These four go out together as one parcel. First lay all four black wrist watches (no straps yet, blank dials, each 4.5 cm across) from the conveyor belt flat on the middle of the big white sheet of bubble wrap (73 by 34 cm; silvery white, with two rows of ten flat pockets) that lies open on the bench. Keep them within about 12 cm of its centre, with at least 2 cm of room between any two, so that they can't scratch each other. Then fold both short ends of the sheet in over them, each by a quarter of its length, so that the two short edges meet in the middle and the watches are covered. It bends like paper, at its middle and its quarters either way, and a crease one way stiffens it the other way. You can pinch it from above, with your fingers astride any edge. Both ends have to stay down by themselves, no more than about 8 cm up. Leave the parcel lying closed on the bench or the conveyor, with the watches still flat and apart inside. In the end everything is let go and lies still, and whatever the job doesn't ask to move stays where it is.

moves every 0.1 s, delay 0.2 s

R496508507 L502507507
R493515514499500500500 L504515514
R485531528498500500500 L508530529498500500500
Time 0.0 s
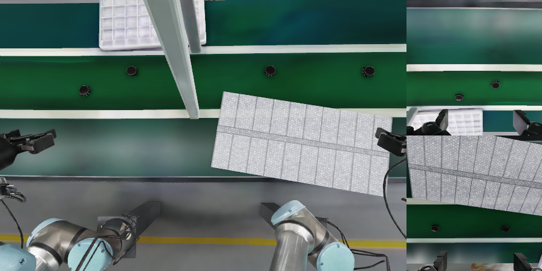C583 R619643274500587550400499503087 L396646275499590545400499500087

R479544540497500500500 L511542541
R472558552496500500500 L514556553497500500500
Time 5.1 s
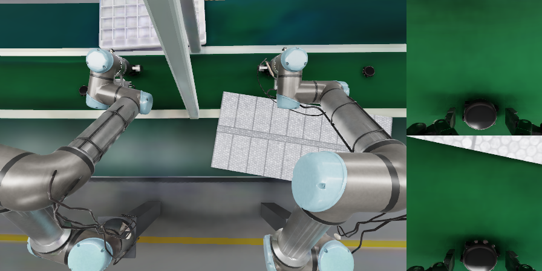C583 R575748358500596529400500500070 L419749359500596529400500500070

R500499500500500500460 L500499500500500500460
R500499500500500500460 L500499500500500500460
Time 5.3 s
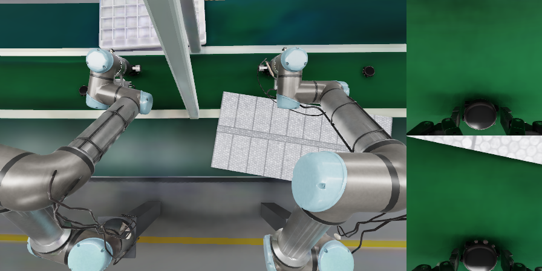C583 R575748358500596529400500500056 L419749359500596529400500500054

R500499500500500500460 L500499500500500500460
R500488500500500500460 L500488500500500500460
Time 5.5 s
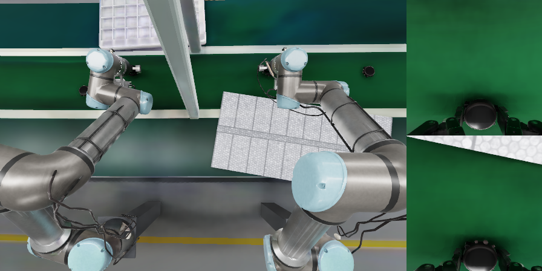C583 R575748358500596529400500500053 L419749359500596529400500500050

R500476500 L500477500
R503455494 L503456495
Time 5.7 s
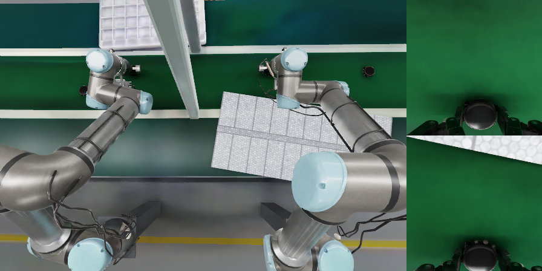C583 R575748358500596529400500500053 L419748359500596529400500500050

R505437488 L506438490
R515440463 L518439467501507500490
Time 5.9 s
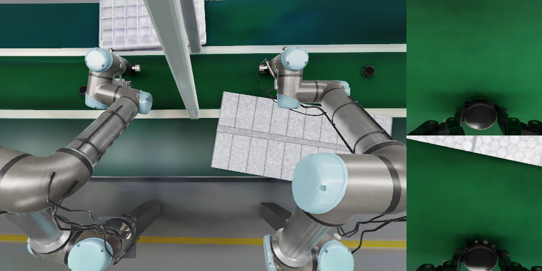C583 R575746357500596529400500500053 L419746358500596529400500500050

R525448439 L530445446501514500490
R533466417 L540463425500520500490
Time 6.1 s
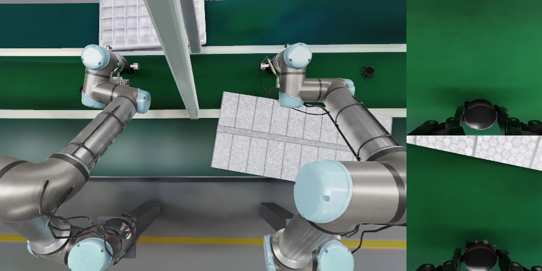C583 R575739356500596529400500500053 L420740357500596529400500500050

R538481403 L547478411500525500490
R541492396 L550489403500527500490
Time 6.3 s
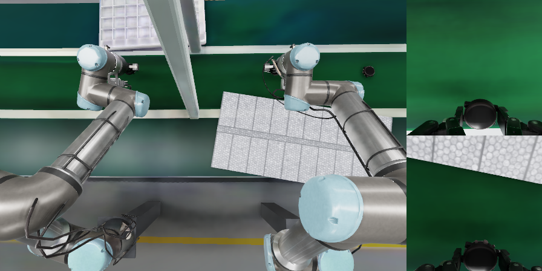C583 R578731348500596529400500500053 L424731350502596529400499507050

R542498392 L552495399500528500490
R542501390 L552498398500528500490
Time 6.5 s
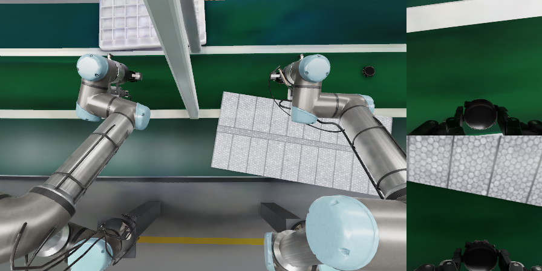C583 R582729339500596529400500500053 L428729342504596529401499515050

R542502389 L553500397500529499490
R542503389 L554500397500529499490
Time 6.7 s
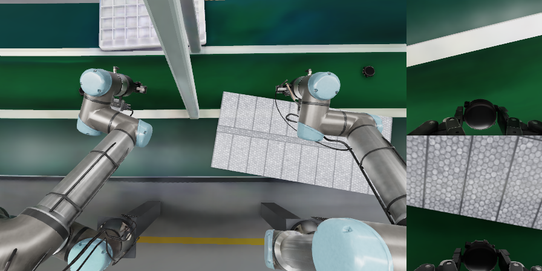C583 R587729326500596529400500500053 L434728330507596528403499526050

R542504389 L555501397500529499490
R542504389 L560501400500529500490
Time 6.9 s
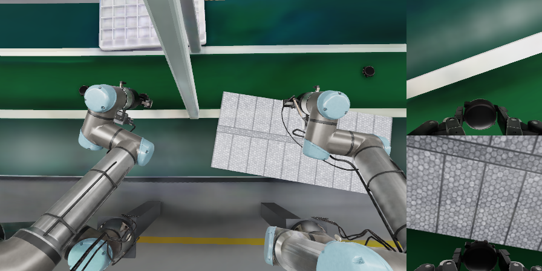C583 R593729312500596529400500500053 L441728317511596527407500537050

R542504389 L564501403500529500490
R540509394 L573501411500529500490
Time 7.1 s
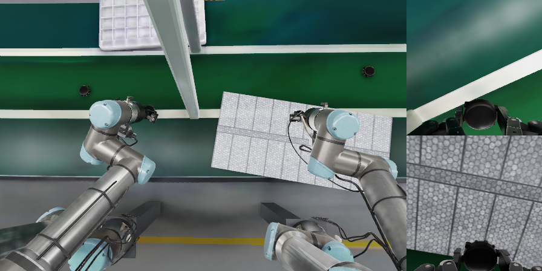C583 R598729299500596529400500500053 L448728305514596525413500549050

R537513399 L580501419500529500490
R530526417 L590502432500529500490
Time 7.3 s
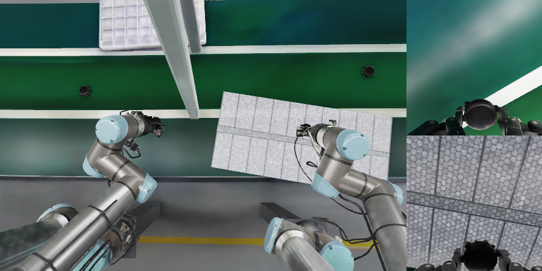C583 R603729285500596529400500500053 L455728293517596524419500559050

R523537433 L598502443500529500490
R515543455 L605502459500529500490
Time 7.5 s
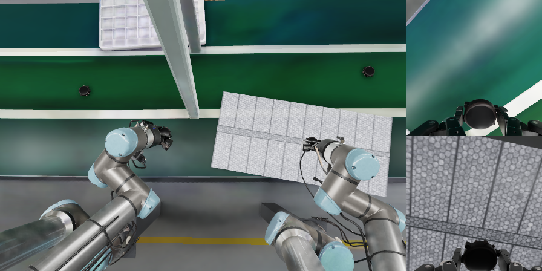C583 R608730273500596529400500500053 L465728283520596521427500568050

R509544472 L610502472500529500490
R505535484 L613502488500529499490
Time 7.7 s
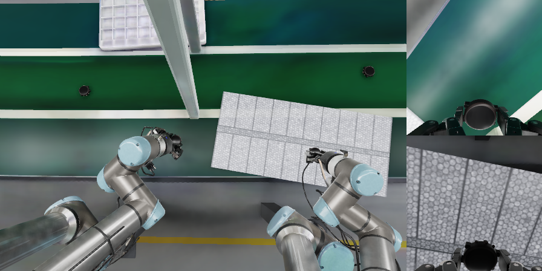C583 R611734264500596529400500500053 L476728276522596519436500577050

R502527492 L615503500500529499490
R501517496 L615504511500529500490
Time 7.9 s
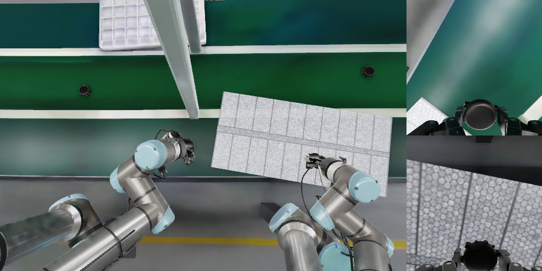C583 R613741259500596529400500500053 L493728272525596515448500585050

R501510498 L614504519500529500490
R501505499 L614504524500529500490
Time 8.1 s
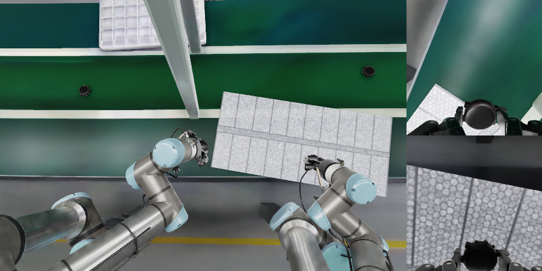C583 R613743259500596529400500500053 L503728272526596513456500590050

R500503500 L613504527500529500490
L613504529500525500490
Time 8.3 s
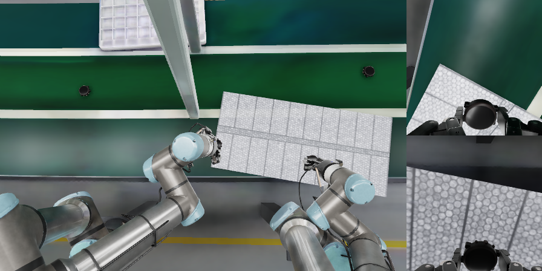C583 R613745258500596529400500500053 L517728274528596509467500594050

L613504530500520500490
L613505530500514500490
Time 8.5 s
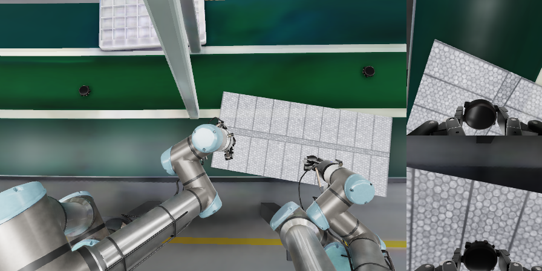C583 R613745258500596529400500500053 L531729277529596506479500598050

L613505530500508500490
L612505530500504500490
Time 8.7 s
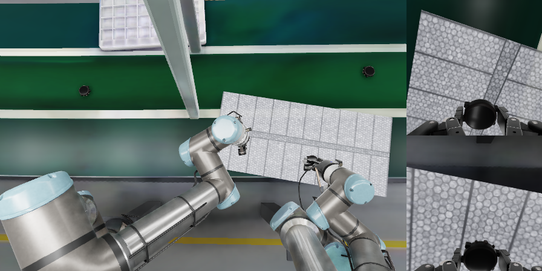C583 R613745258500596529400500500053 L544729281529596503488500599050

L612505530
L607510529
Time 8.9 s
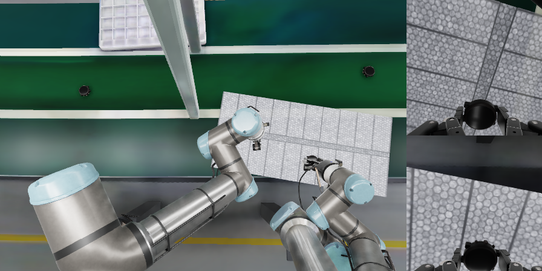C583 R613745258500596529400500500053 L558729285529596502492500600050

L601514527
L583527522
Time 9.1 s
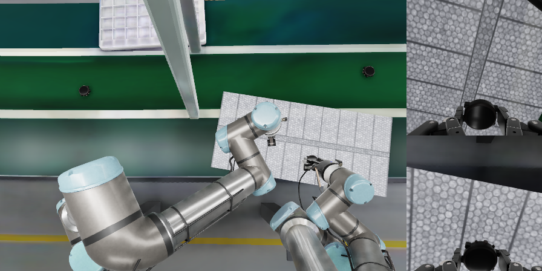C583 R613745258500596529400500500053 L571730289529596502493500600050

L566538517
L545544511
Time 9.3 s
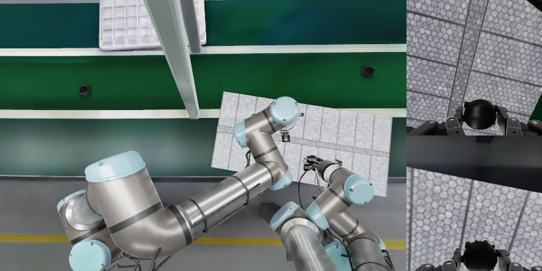C583 R613745258500596529400500500053 L584731292529596502493500600050

L529545507
L516538504
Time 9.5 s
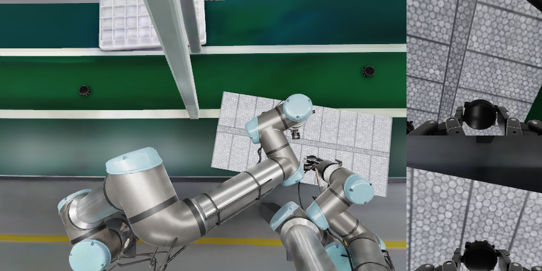C583 R613745258500596529400500500053 L592735294529596502493500600050

L509529502
L505519501
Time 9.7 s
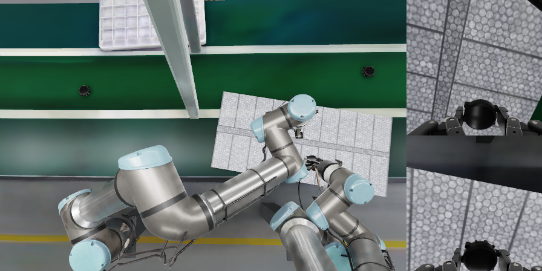C583 R613745258500596529400500500053 L596740295529596502493500600050

L503512500
L502507500
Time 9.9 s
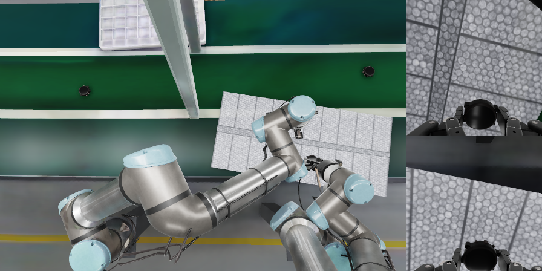C583 R613745258500596529400500500053 L597743296529596502493500600050

L501505499
L501503499
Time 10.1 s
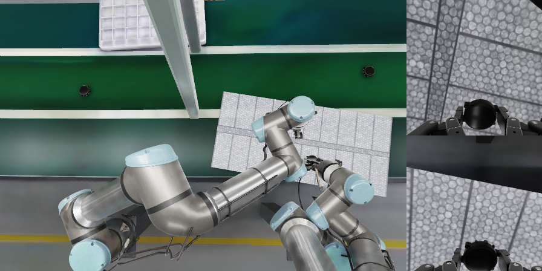C583 R613745258500596529400500500053 L598745296529596502493500600050

L501502499
L501502499
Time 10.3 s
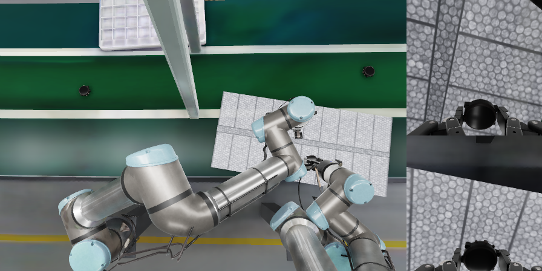C583 R613745258500596529400500500053 L598745296529596502493500600050

hold
hold
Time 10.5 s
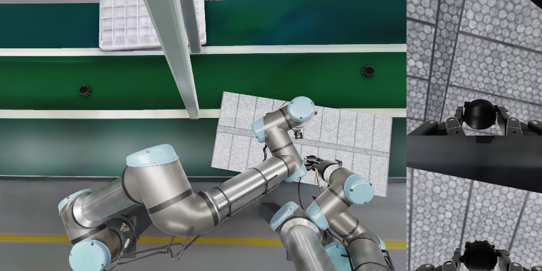C583 R613745258500596529400500500053 L598746296529596502493500600050

hold
hold
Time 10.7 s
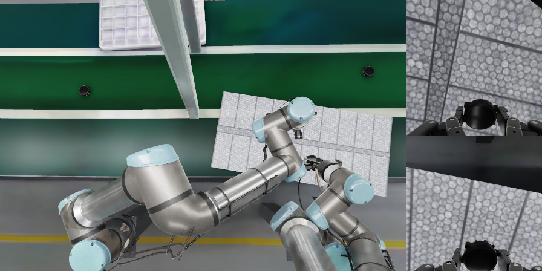C583 R613745258500596529400500500053 L598746296529596502493500600050

hold
R500500500500500500534 L500499500500500500537
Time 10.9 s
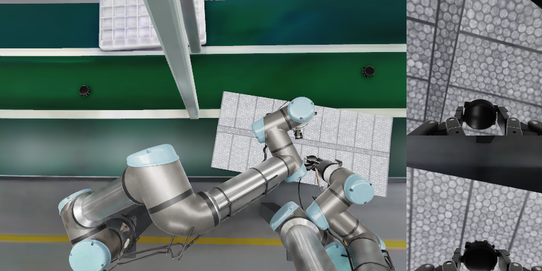C583 R613745258500596529400500500053 L598746296529596502493500600050

R500499500500500500534 L500499500500500500537
R500495500500500500534 L500495501500500500537
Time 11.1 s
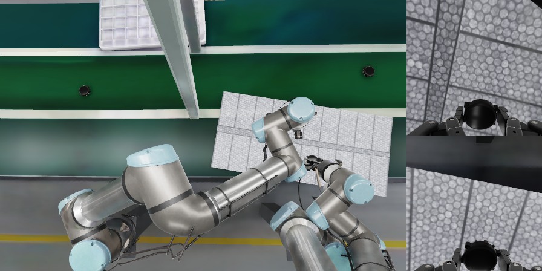C583 R613745258500596529400500500053 L598746296529596502493500600050

R500491500500500500534 L499491501500500500537
R502476501500500500532 L498476500500500500535
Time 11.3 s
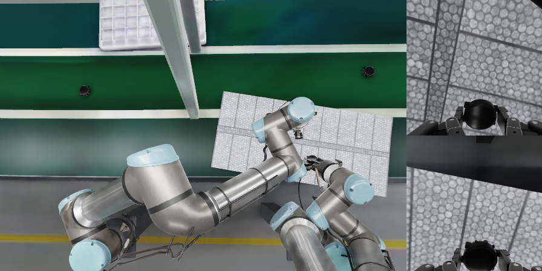C583 R613745258500596529400500500054 L598746296529596502493500600051

R503461503500500500516 L496460500500500500517
R517452523 L476447494
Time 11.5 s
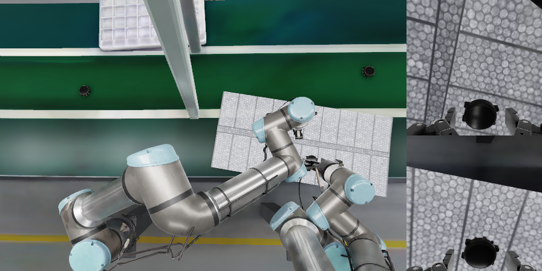C583 R613744258500596529400500500079 L598746296529596502493500600078

R530447542 L455440488
R544460563 L430453481500496500500
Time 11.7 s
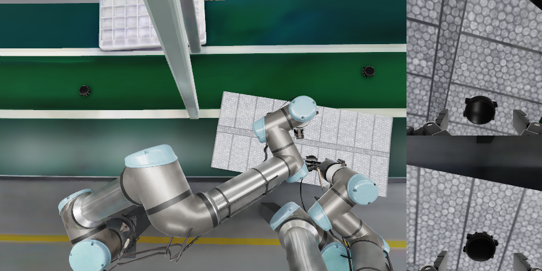C583 R614739259500596529400500500087 L598740295529596502493500600087

R555475578 L411467477500492500500
R562490588 L399480474500487499500
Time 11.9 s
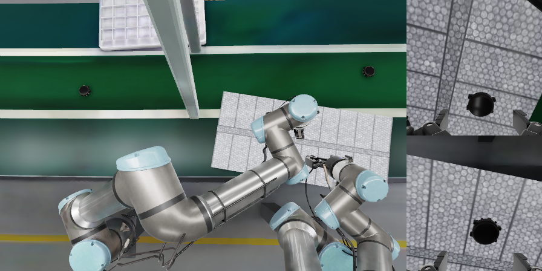C583 R618732265501596530400500500087 L592733293529596502493500600087

R566499594 L392490472500484499500
R568505597 L388495471501481499500
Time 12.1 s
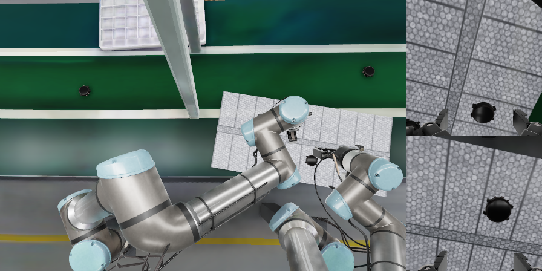C583 R623730272500596529400500500087 L584730291529596502490500600087

R568508598 L386497470501480500500
R569509599 L385498470501479500500
